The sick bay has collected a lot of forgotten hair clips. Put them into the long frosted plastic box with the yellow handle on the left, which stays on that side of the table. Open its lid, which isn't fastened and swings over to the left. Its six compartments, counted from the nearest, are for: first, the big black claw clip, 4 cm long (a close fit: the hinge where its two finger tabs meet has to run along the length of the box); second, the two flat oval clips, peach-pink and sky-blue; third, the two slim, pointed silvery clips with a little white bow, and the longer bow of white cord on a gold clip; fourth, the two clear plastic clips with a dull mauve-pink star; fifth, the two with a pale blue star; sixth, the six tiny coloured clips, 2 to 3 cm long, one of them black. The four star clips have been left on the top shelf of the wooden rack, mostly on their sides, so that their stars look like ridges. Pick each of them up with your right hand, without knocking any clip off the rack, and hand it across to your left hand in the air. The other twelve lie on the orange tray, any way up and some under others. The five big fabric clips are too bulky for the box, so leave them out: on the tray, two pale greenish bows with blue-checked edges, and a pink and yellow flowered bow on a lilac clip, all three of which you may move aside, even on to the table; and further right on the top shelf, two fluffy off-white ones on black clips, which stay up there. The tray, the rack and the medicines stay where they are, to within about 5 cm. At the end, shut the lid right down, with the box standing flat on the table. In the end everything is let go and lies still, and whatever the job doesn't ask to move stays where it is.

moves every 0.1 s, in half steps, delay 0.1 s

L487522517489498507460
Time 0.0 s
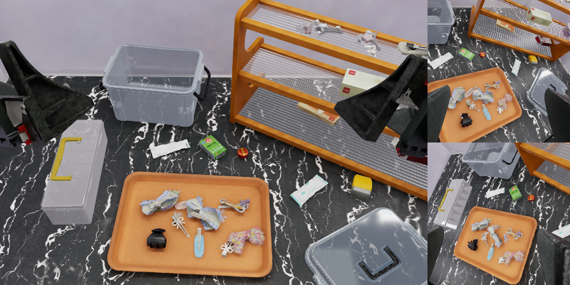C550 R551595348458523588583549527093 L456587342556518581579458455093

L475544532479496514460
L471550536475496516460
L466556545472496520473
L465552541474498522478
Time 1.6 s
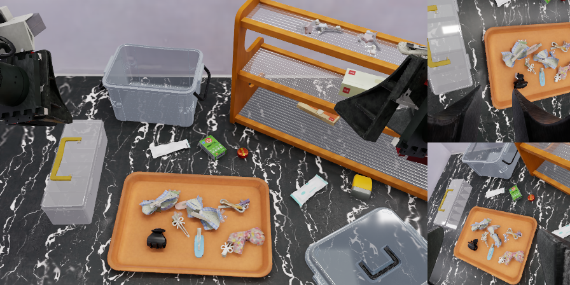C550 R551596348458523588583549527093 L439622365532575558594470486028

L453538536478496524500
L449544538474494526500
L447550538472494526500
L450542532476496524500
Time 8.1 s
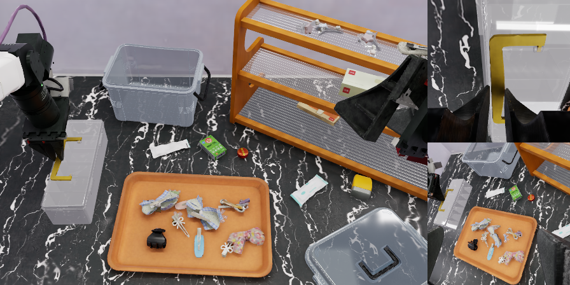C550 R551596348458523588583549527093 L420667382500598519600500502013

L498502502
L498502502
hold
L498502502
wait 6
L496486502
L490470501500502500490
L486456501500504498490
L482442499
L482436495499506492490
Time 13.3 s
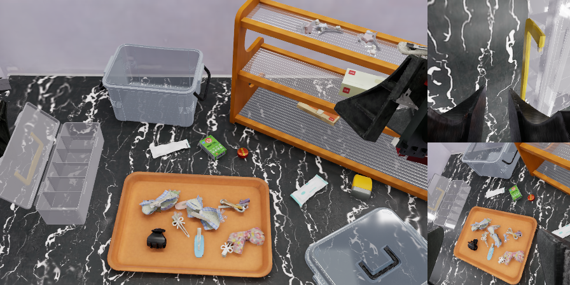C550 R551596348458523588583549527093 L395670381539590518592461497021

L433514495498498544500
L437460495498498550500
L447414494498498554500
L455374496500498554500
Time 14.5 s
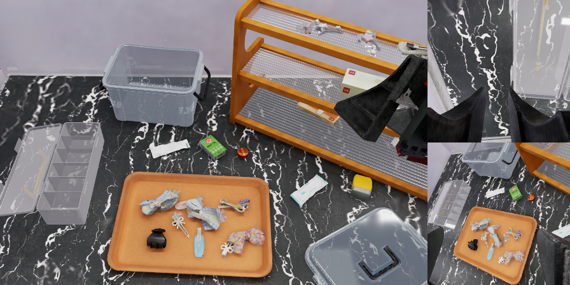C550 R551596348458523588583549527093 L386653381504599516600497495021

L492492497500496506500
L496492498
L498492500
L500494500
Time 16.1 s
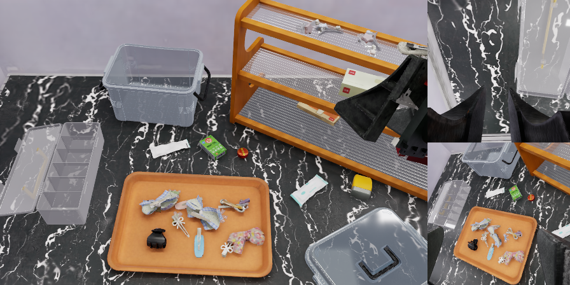C550 R551596348458523588583549527093 L385652381501599517600500497021

L515504493502508500500
L529504488502516502500
L547504480504526504500
L553496486510534505500
L565496489513542507500
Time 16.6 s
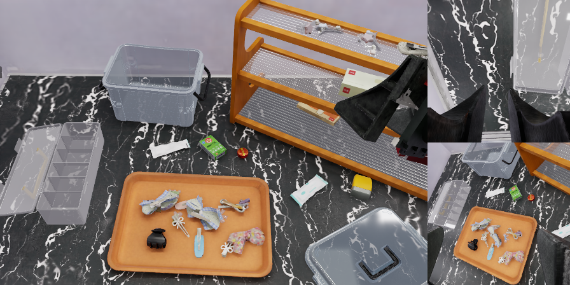C550 R551596348458523588583549527093 L388654376502599514600499493021

L567498491513546507500
L573504488512550505500
L577510484512552505500
L583512481512554505500
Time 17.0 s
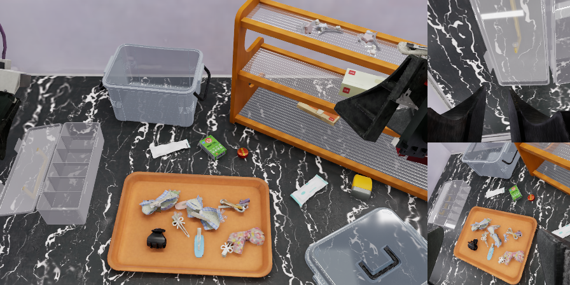C550 R551596348458523588583549527093 L400654371503598518595503470021

L587510481512556505500
L562504495512544503500
L562506495510544503500
L565510491510544503500
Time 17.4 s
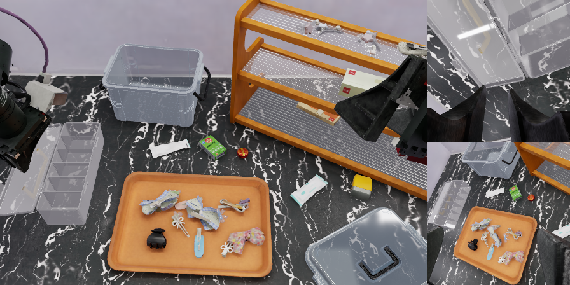C550 R551596348458523588583549527093 L412654367504598522586508449021

L555514490506536502500
L567510485506542502500
L571508486508544503500
L557510487506538502500
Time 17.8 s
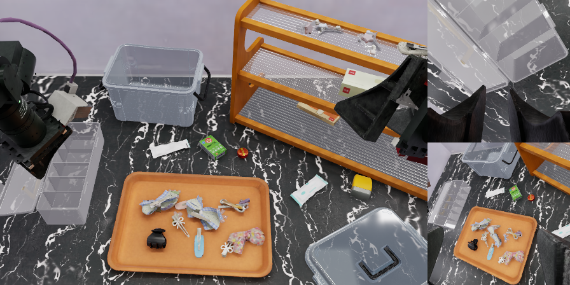C550 R551596348458523588583549527093 L421656363506597523576511435021

L567512481506542504500
L571510482508544503500
L555512486504536504500
L565510483504540504500
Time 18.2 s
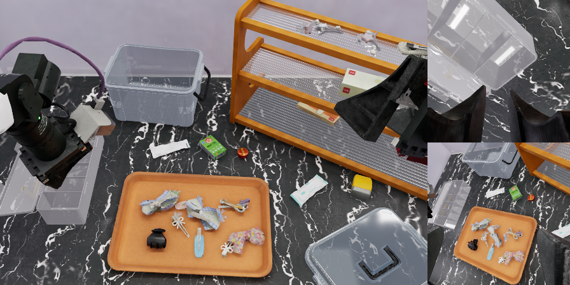C550 R551596348458523588583549527093 L431657358510597524561513422021

L567510485506542504500
L553514484504534504500
L563512479506540505500
L567512481506542505500
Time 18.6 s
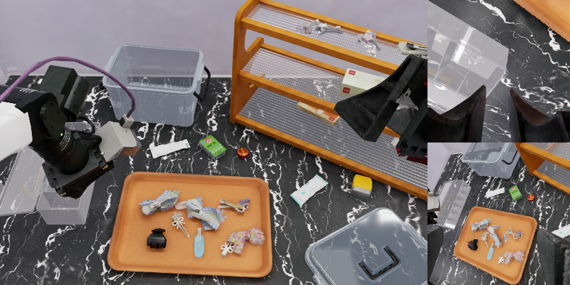C550 R551596348458523588583549527093 L441658355513596524546516413021

L553512486506534505500
L563512481504538506500
L565512481507540507500
L551512486507534507500
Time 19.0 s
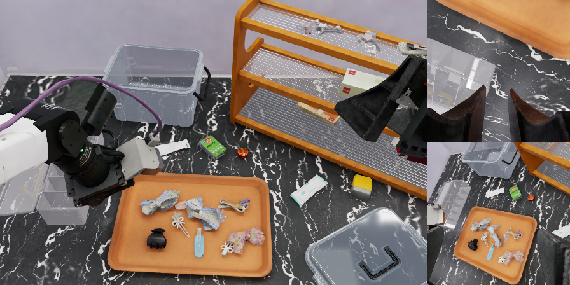C550 R551596348458523588583549527093 L450659351516596524530519407021

L561514479507540507500
L564514479507540507500
L551512486506532505500
L557512483504536506500
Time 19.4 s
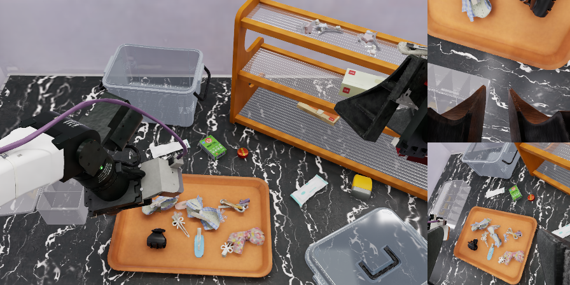C550 R551596348458523588583549527093 L460661347518595524511522403021

L551512486504534506500
L551512484507534507500
L541512487504526506500
L533514489502522506500
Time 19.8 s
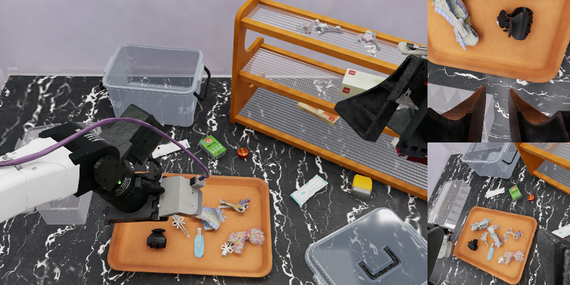C550 R551596348458523588583549527093 L468661343521595523495525403021

L526512496502518506500
L528512496502518506500
L528514494502518506500
L526516494500516506500
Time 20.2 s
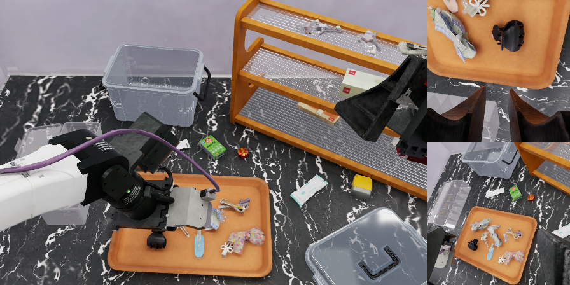C550 R551596348458523588583549527093 L470661342522595524490526404021

L522516496500514506500
L522518496501514508500
L522520496499514508500
L518520499499512508500
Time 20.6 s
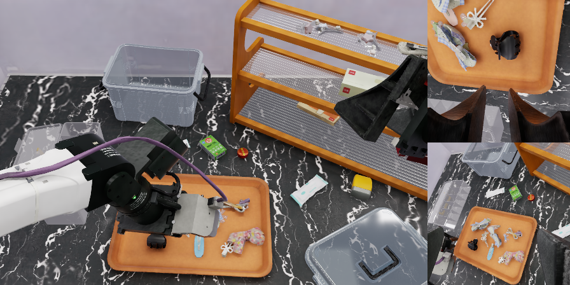C550 R551596348458523588583549527093 L474661341523594523484528405021

L512518501498510506500
L508516505498506506500
L506514505498506504500
L506514504498506504500
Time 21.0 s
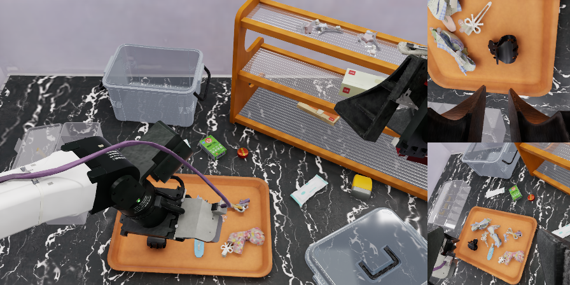C550 R551596348458523588583549527093 L475661340523595523482527406021

L506514504498506506500
L506514504498504504500
L504508504
L504500504
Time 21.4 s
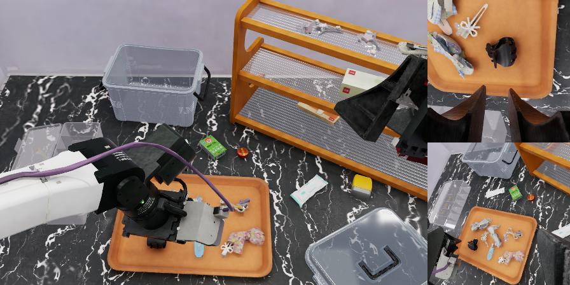C550 R551596348458523588583549527093 L475664340521596521479525406021

L504494504
L502494504
L502494502
L502494502
L502494502
L502494502
L502494502
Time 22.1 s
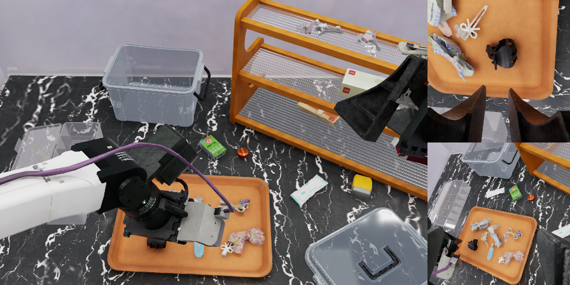C550 R551596348458523588583549527093 L475664341521595521479526406021

hold
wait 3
L499522508498494500500
L499540514494490498500
L499544516494490498500
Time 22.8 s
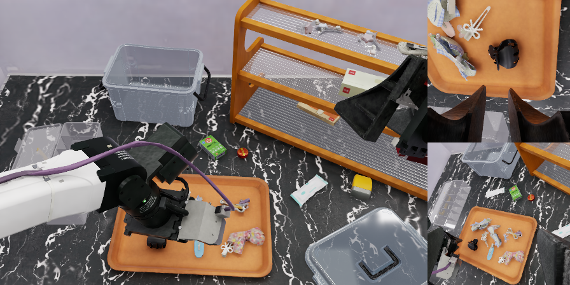C550 R551596348458523588583549527093 L476663341522595522479526406021

L497554514492492499500
L493554511494492498500
L492550505494492498500
L492552497492494501500
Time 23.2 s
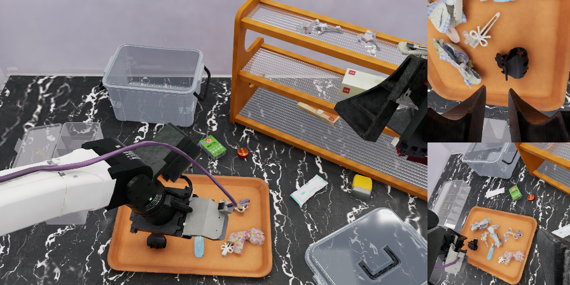C550 R551596348458523588583549527093 L477668345522595523481527406021

L494548496492496501500
L492546497492496501500
L490542495492496501500
L487536493492496501500
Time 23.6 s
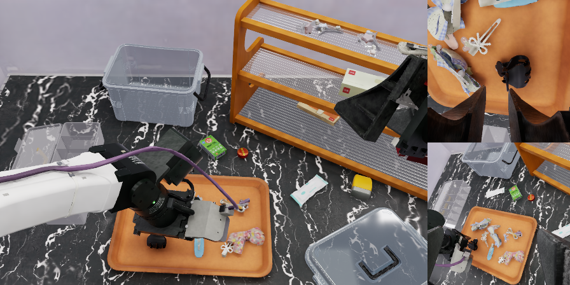C550 R551596348458523588583549527093 L478671346522595523481527406021

L487532489492496501500
L487534489492496501500
L487538489490496501500
L487542491490496501500
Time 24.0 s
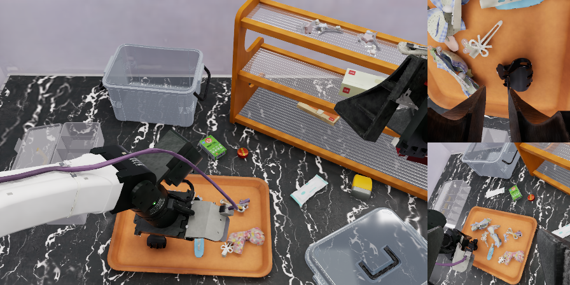C550 R551596348458523588583549527093 L478672346523595523482528406021

L487544491490496501500
L487540489490496503500
L487540485488498503500
L485540483488498503500
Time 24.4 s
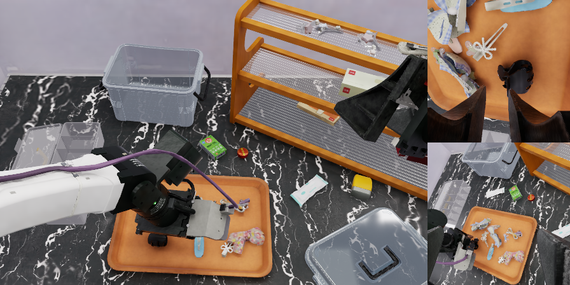C550 R551596348458523588583549527093 L478673347523594524482529406021

L485540483488498503500
L484540481488498503494
L482540481488496505494
L482538479486498505490
L484532481488498505491
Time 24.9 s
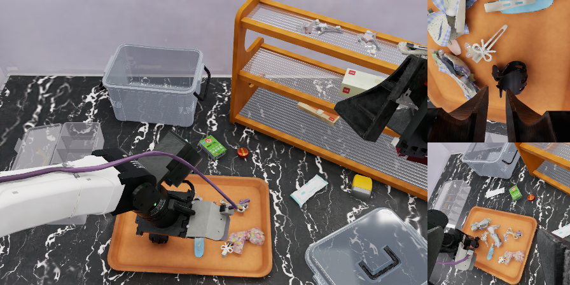C550 R551596348458523588583549527093 L477676346522595522482526405014

L493512491494498500492
L498502494496498498494
L497504492496498498495
L497504490496498500495
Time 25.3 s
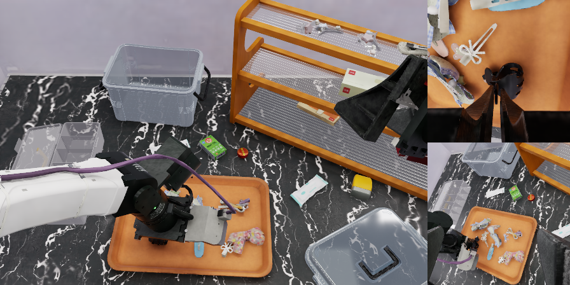C550 R551596348458523588583549527093 L477677347522595522483526405003

L497504488
L497504488
L497504488
L497504488494500500504
L497504488
L497504488
L497504488
L497504488
L497504490
L497504490
L497504490
L497504490
L497504490
L499504492
L499504492
L499504492
L497504492
L499504492
L499504492
L499504492
L499504492
L499504492
L499488492
L499470492
L497434492496498498500
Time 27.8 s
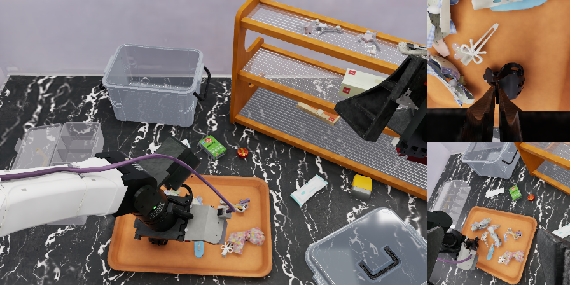C550 R551596348458523588583549527093 L476677346522595521483525405003

L494398496500496498500
L483376515507482491500
L475362536519468482500
L461380541522456478500
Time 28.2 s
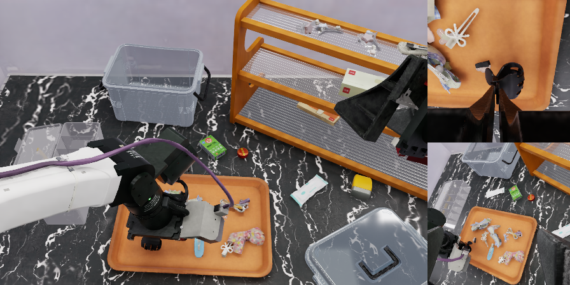C550 R551596348458523588583549527093 L473667342521597515490518402003

L453400540522450478500
L455418540522448478500
L455428542522446478500
L453440542522446478500
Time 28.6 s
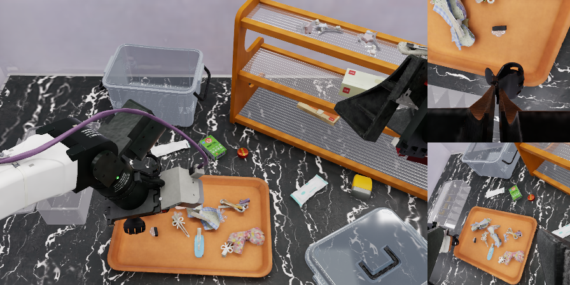C550 R551596348458523588583549527093 L465658344524594525517521404003

L451448540522446480500
L449456540522446480500
L451458544526446480500
L452460550528446478500
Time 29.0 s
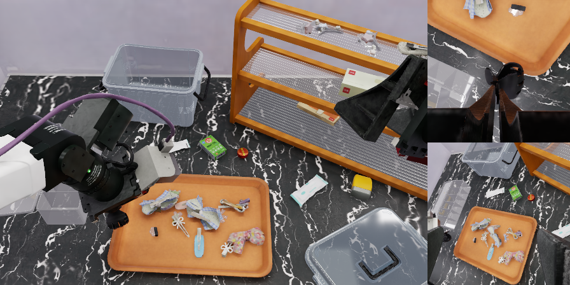C550 R551596348458523588583549527093 L457656345523592531541519411003

L452460552530446479500
L452458556532444479500
L453458558532444479500
L451458558533444481500
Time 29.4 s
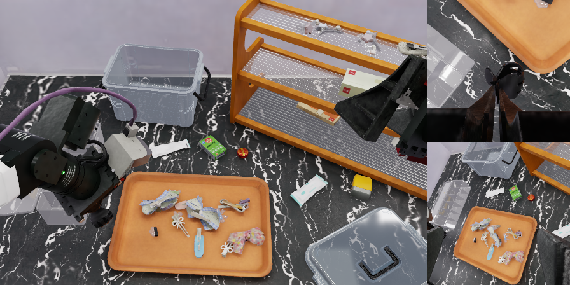C550 R551596348458523588583549527093 L448656346521589540568515428003

L447458560533444481500
L445458561533444483500
L443458559533444485500
L441460559533444485500
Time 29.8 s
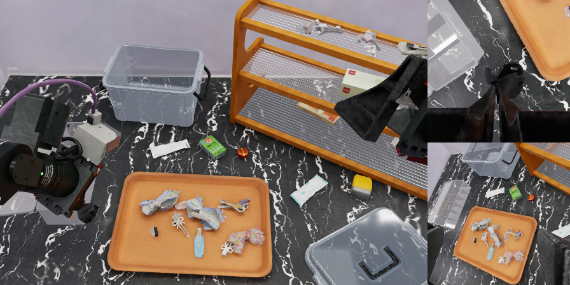C550 R551596348458523588583549527093 L440656347517586547586510450003

L439460559533442487500
L437464559533442487500
L441464559533446491500
L448464556532456495500
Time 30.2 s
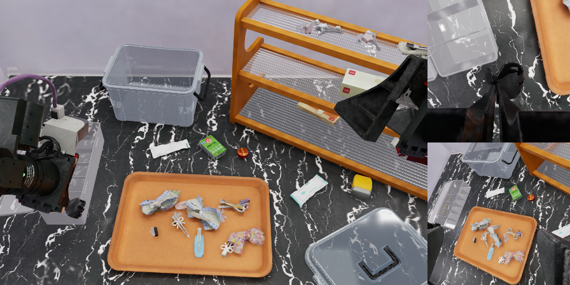C550 R551596348458523588583549527093 L433657349512584553597502475003

L454464554530464500500
L458466554530470502500
L460468551531474506500
L460470549529476508500
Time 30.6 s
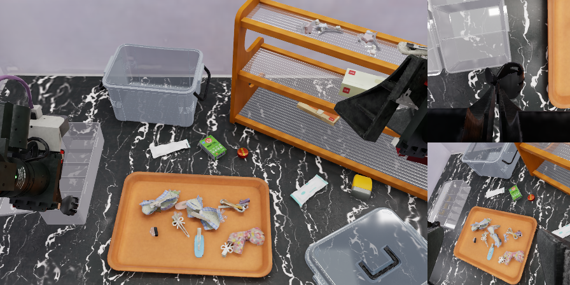C550 R551596348458523588583549527093 L431659350509583555599497488003

L462468549529478508500
L460466549529478508500
L458468550529478510500
L462464547527484510500
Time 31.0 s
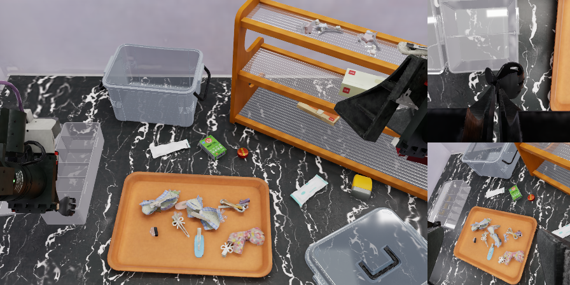C550 R551596348458523588583549527093 L429661350507582556600494496003

L468460547527488512500
L470456547527490514500
L473456544525492514500
L473458544525494514500
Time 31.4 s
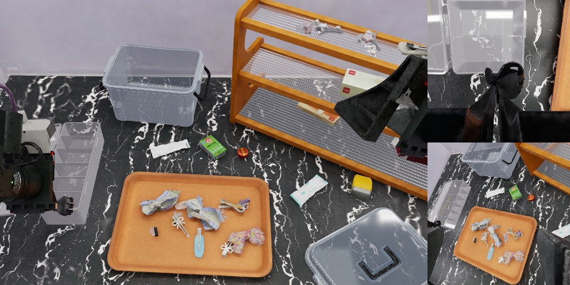C550 R551596348458523588583549527093 L428661351506582557600493500003

L473458542525494514500
L475460540523494514500
L479464534519496513500
L486472525515498509500
